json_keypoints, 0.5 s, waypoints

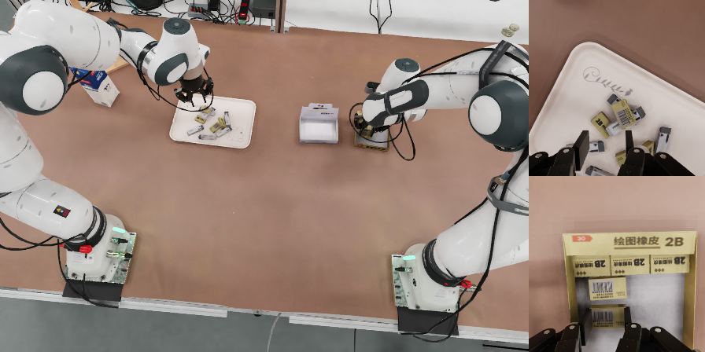R 480 -355 20, -2 0 -100, -8 -100 1, 38. L 499 277 105, 7 0 -100, 46 -89 3, 41. Camera -210 -8 1085, 41 2 -91, 9 -100 2
{"right": {"points": [482.3, -355.0, 140.1, 482.0, -326.4, 20.0, 477.0, -384.5, 20.3]}, "left": {"points": [491.4, 277.3, 224.6, 513.6, 249.7, 105.9, 485.3, 304.2, 103.8]}}

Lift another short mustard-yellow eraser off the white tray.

{"right": {"points": [484.1, -355.3, 139.5, 480.7, -345.0, 19.5, 479.1, -364.9, 19.5]}, "left": {"points": [511.3, 263.3, 210.1, 538.1, 241.6, 91.1, 490.3, 279.8, 89.2]}}
